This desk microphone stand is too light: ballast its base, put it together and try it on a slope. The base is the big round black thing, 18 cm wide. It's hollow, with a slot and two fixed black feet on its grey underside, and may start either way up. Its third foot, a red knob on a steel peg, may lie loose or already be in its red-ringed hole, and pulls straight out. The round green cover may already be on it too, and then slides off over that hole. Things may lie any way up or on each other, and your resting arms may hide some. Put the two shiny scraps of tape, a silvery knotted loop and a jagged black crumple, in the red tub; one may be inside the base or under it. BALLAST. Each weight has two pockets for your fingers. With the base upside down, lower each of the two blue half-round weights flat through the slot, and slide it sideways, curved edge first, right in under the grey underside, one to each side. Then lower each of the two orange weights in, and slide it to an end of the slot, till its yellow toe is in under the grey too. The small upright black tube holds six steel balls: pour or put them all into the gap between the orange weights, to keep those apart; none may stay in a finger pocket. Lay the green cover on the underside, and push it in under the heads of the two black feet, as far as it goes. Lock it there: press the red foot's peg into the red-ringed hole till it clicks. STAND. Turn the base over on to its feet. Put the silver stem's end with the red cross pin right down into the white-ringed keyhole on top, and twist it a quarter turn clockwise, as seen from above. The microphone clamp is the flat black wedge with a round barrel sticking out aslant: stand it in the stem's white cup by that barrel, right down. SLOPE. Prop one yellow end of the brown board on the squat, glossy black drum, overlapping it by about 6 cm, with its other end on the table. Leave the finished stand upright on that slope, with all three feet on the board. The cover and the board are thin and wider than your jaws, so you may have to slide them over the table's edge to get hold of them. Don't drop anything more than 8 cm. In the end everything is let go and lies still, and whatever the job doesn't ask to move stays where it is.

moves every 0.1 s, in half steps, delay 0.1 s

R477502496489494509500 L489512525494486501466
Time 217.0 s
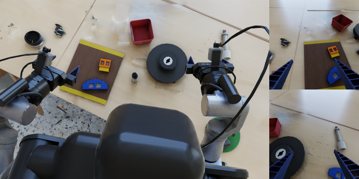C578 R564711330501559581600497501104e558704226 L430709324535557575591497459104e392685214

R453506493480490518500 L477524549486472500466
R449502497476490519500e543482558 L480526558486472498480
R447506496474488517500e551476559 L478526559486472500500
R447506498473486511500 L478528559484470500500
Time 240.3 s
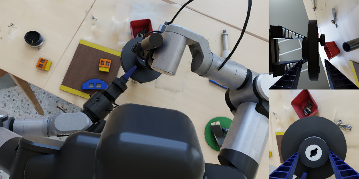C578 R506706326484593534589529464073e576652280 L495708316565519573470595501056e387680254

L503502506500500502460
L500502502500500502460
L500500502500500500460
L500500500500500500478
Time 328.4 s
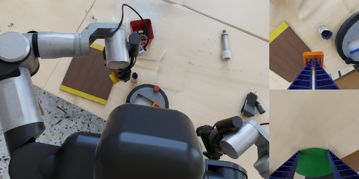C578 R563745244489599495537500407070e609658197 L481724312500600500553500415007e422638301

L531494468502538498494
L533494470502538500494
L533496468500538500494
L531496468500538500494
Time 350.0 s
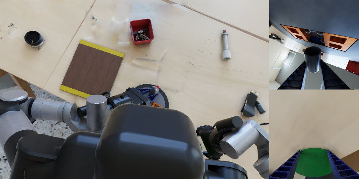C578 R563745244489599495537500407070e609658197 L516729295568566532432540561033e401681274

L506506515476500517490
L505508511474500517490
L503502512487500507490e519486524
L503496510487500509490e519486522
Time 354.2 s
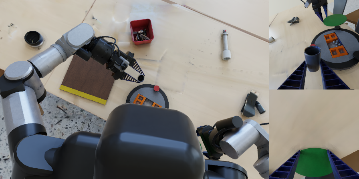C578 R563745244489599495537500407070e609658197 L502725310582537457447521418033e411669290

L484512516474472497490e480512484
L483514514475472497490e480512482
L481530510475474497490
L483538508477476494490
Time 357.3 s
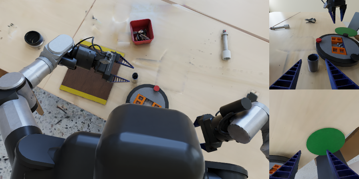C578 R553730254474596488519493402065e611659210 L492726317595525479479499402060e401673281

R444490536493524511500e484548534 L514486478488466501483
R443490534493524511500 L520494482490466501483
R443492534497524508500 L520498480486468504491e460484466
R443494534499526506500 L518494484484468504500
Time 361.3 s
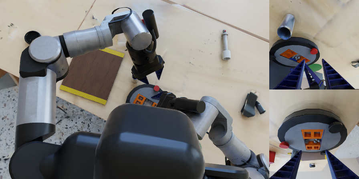C578 R509729284457587522453499412062e588692224 L514723307525592469588491546044e439649302

R492500505502502502500 L504504496484494504500
R492502505 L506506497482492504500
R492504503500504502500 L504506498483492506500
R494502505 L502504498488496503500
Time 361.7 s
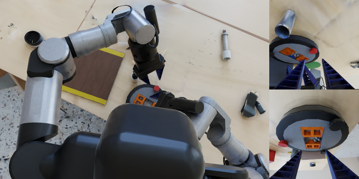C578 R508729285456586524452500412062e588692224 L515724306524589461587499550044e443650302

hold
hold
L500498496
hold
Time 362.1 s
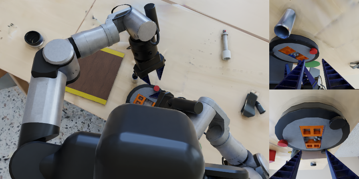C578 R507729285456586524451500413062e587693224 L515724306524588460586500551044e445651302

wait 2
R502504500 L502504496
R502508500 L502508496
R504512498 L502508496
R504508498 L502506498
R504508498 L502508498
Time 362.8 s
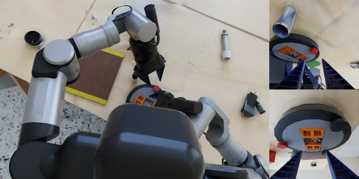C578 R508731285456586524451500413062e587693223 L516725305524588459586500551044e445652301

R504510498 L502510496
R504512498 L502512496
R504510498 L502508498
R504510500 L502508498
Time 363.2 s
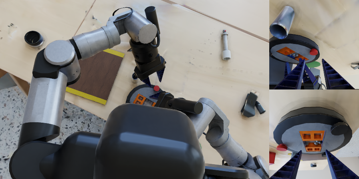C578 R508732285456586525451500413062e587693222 L516727305524588459586500551044e445652301

R504510500 L502510498
R504512498 L502512498
R504508498 L502508498
R504508498 L500504500
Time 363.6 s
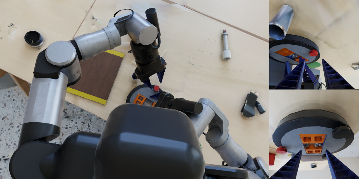C578 R508734285456586524451500413062e587693221 L517728304524588459586500551044e446653301

R504510498
R504512498
R504510498
R504508498
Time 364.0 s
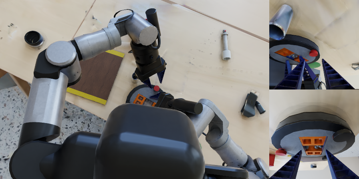C578 R508735285455586525451500413062e587693220 L517728304524588459586500551044e446653301

R500500500500500500500 L500500500
hold
hold
hold
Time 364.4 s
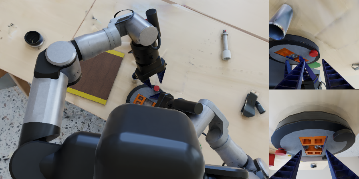C578 R508735285455586525451500413062e587693220 L517728304524588459586500551044e446653301

L502508498
L504514496
L503516492
L504510496
L502508498
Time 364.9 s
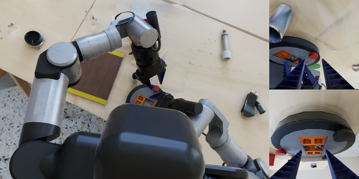C578 R508735285455586525451500413062e587693220 L517731303524588459586500551044e446654301

L504508498
L502510496
L502510496
L502512496
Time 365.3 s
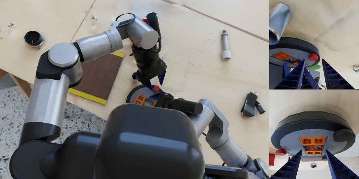C578 R508735285455586525451500413062e587693220 L517732303524588459586500551044e446655300

L504508496
L502504498502500500460
L500502500502500500460
L500500500500500500473
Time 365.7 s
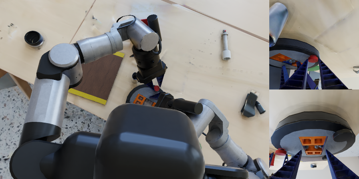C578 R508735285455586525451500413062e587693220 L518733302524588460586500551023e446656300

L500500500498500500478
L500500500500500500478
L500500500500500500478
hold
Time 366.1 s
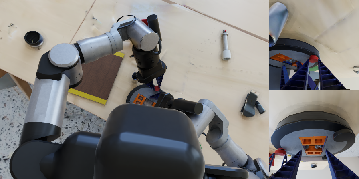C578 R508735285455586525451500413062e587693220 L518733302524588460586500551023e446656300

hold
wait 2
L500492500
L500484500
L500478500
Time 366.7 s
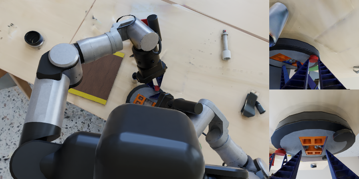C578 R508735285455586525451500413062e587693220 L518733302524588460586500551023e446655300

L502476498
L502466498
L502456498
L502470500
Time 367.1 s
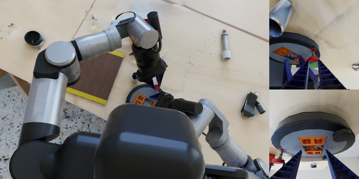C578 R508735285455586525451500413061e587693220 L518726302524588460586500551023e445653301

L502488500
hold
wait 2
R510472495494502505500 L476494501
R519444492489504511500 L450490503
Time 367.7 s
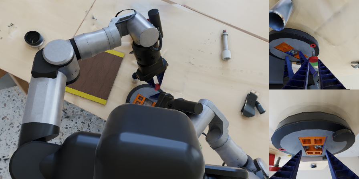C578 R509734283454586522451496413061e588692220 L516724302524588460586500551023e443651302

R515450504497504508500 L460496504
R526470495491508513495 L460494500
R536474478480512522495 L446490502
R550480476478518522495 L434490507
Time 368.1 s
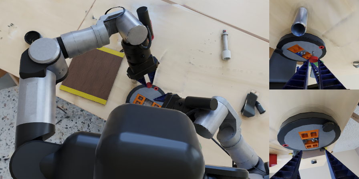C578 R515725280445582515447479418057e593687214 L504722304524589460586500551023e432650302

R547480471481520524495e512478422 L438490501
R546484463481522524495e500480411 L436492503
R544484461481524524495 L436492503
R542486457482524522495 L438490505
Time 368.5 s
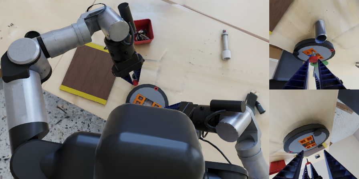C578 R523722272434574512442459429051e595682200 L492721305524588460586500551023e421648300

R544488457482526522495 L438490505
R541488453482526522495 L436490503
R541490453482526522495 L436490503
R537494450484528522495 L450492503
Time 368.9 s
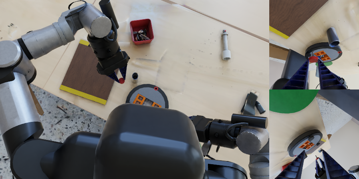C578 R532720261424564515440441446044e590675182 L478718307524588460586500551023e412646298

R535498448486530520495 L462494502
R532500444486530520495 L466494500
R532502444486530520495 L464496502
R532506444488530519495 L464496502
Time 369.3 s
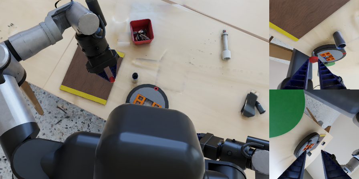C578 R538720249419554524441427466037e580668167 L471717307524588460586500551023e406644295

R530508444488530519500 L464494502
R530510444488532519500 L464494502
R528512447490532517500 L464494502
R529520449488532517500 L464494502
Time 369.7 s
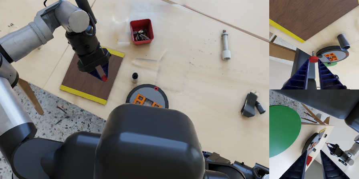C578 R543722236419545537447417484034e569663159 L463716308524588460586500551023e402642293

R529526451490532519500 L466496502
R527532453490532519500 L466496502
R523536455490534519500 L464494504
R524540459490534519500 L462494504
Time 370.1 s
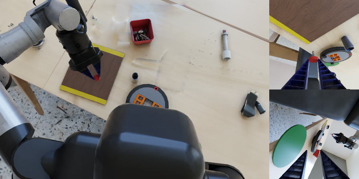C578 R549729225424536554459409504034e561663157 L455714309524588460586500550023e398641290

R524542461490534519500 L464496504
R523544471492530515500 L466496504
R518542480491526513500 L472496503
R515534488495522511500 L478496502
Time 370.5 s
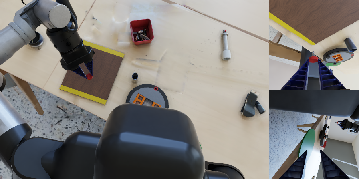C578 R553737218432533565470406516034e558666157 L449714309524588460586500551023e395640289

R510518495499512506500 L488498501
R508516501498508504500e512502503 L488500501
R508520503498510502500e513504505 L488500501
R506522499496508502500 L488498501
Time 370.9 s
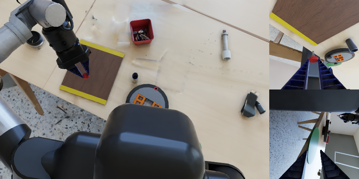C578 R554741217435531570476405520034e559668159 L446713310524588460586500551023e394639288

R506518501498508502500 L490498501
R506514503498508502500 L490500501
R504510504498506502500 L492500501e498486498
R507510505500506502500 L494500501e498486500
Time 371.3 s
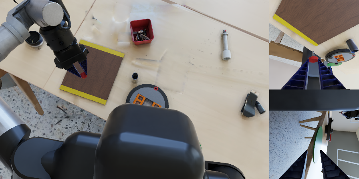C578 R555744216438532571478405523034e559670160 L445713309524588459586500551023e394639287

R505510506500506502500 L494500503
R504510504500506502500 L494498503
R504508504e510500503 L494498503
R503504506e510496501
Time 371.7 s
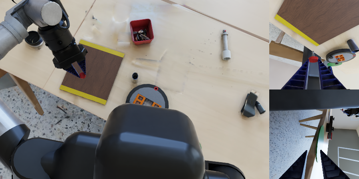C578 R555746216440530574481405523034e559671160 L444713310524588460586500551023e393637287

R502502502
R504502504
R504502504
R504500504
R504500504
R505500506
R503500506
R502500504
R504500504
R504500504
R504500504
R504500504
R502500504
R502502504
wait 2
R488500519
R474500537
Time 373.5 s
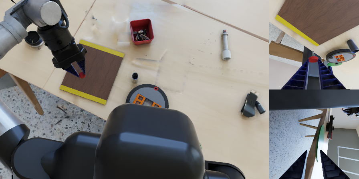C578 R555746218440531574480405524034e559671160 L444713310524588460586500551023e393637287

R464498538
R468498536
R480484522500500500466
R489470509500500500466
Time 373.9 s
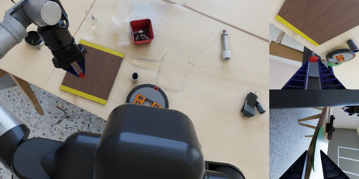C578 R549745225440531574481405524019e556669158 L444713310524588460586500551023e393637287

R494468503500500500482
R499470506500500498492
R499470506500500498494
R498468504500500498495e502468486
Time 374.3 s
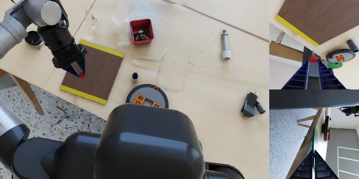C578 R548738226439530574481405524005e554664156 L444713310524588460586500551023e393637287

R500482502e505478491
hold
hold
hold
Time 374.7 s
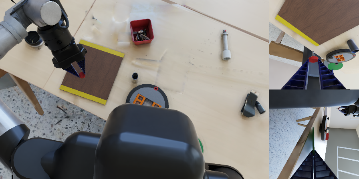C578 R548736226440531574480405524004e554659154 L444713310524588460586500551023e393637287

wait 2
R498458504500500502498
R497416506
R493426527507492507498
R485458546509486513498
R480476560512482515498
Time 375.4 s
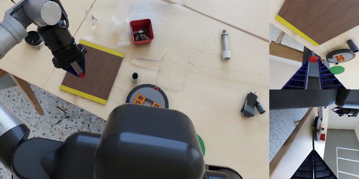C578 R546724231435526571485403521004e556656153 L444713310524588460586500551023e393637287

R479484563512482515498
R479486565511482513498
R481488562509482513498
R481490562509480511498
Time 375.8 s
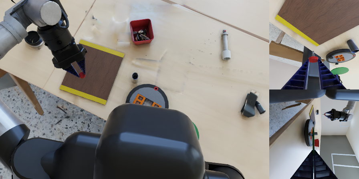C578 R542721243424514563493401513004e565665159 L444713310524588460586500551023e393637287

R481492562509480511498
R483492562509480511498
R482492560507480509498
R482494560507478505498
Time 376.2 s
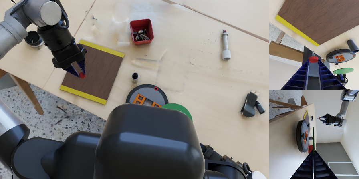C578 R538720256415505552498400508004e575675170 L444713310524588460586500551023e393637287

R485496562504478504498
R487498564502476500498
R489500562502476496498
R496498537502486498498
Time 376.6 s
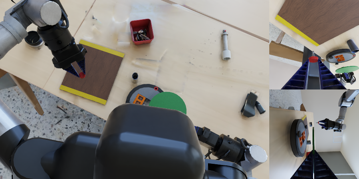C578 R535720269407505537497400506004e584683183 L444713310524588460586500551023e393637287

R498500532498486498498
R494502537496484496498
R496496541499484494498
R498500520500490496498
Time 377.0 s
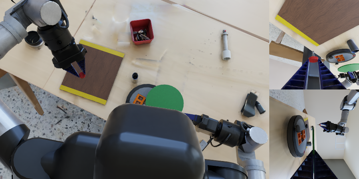C578 R534720276404508527493401508004e589685194 L444713310524588460586500551023e393637287

R500500518500492496498
R498502518496490496498
R498498520498490496498
R500500514498492496498
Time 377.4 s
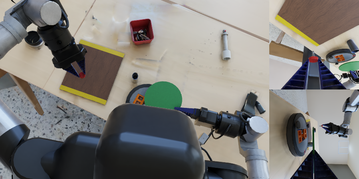C578 R534721280403512521490401509004e592686201 L444713310524588460586500551023e393637287

R501500512498494498498
R499500512498494498498
R499500512498494498498
R499498512498494498498
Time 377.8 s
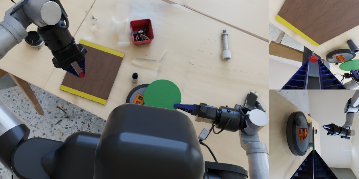C578 R533721282402514517488401510004e593686206 L444713310524588460586500551023e393637287

R501500508
hold
hold
hold
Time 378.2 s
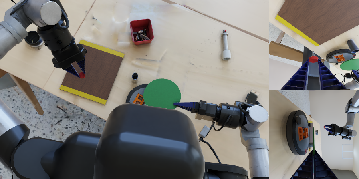C578 R534722283402515516487401511004e594686208 L444713310524588460586500551023e393637287

hold
hold
hold
R500514500500498500498
R500528500500496500498
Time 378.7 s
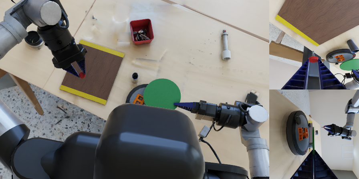C578 R534722283402515515487401511004e594686209 L444713310524588460586500551023e393637287

R498526502
R498520502
R498518500
R498518498
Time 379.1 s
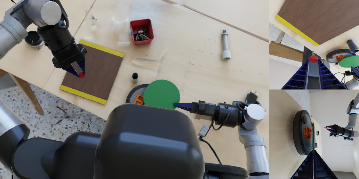C578 R534727283402515514487401511004e593688212 L444713310524588460586500551023e393637287

R498514500500498500540
R498510500500498500540
R498510500500500502532
R498512498500500502513
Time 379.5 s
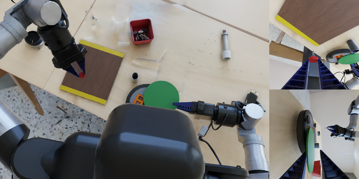C578 R534730283402514513487401510044e592689213 L444713310524588460586500551023e393637287

R498510500
R500510500
R498508500
R498504500
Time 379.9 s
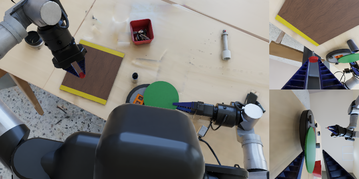C578 R534731283402514513487401510046e591689214 L444713310524588460586500551023e393637287

hold
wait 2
R528500495
R557500492
R558466498502500498500
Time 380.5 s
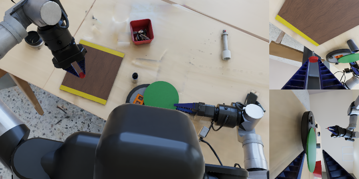C578 R540730282402514512487401510046e593687215 L444713310524588460586500551023e393637287

R542430501504498498500
R521440504513486493500
R505470506521476486500
R497488510525472485500
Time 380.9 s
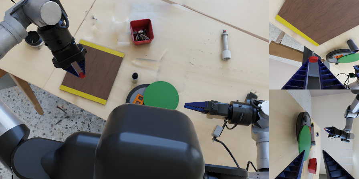C578 R544721283402520502480402498046e598683219 L444713310524588460586500551023e393637287

R497498510523472485500
R499502510521472486500e514478557
R499502510523472485500e514472555
R499504510523472485500
